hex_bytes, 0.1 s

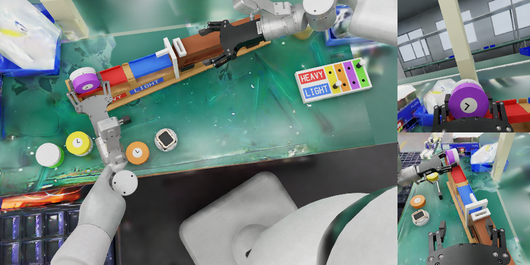R 20 754 380, -90 42 -10, -11 1 99, 70. L -271 794 305, -36 -21 91, 89 21 40, 61. Camera 948, 0 97 22, 100 0 0

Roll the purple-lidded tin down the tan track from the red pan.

80080080080080080000280480380880080080049D
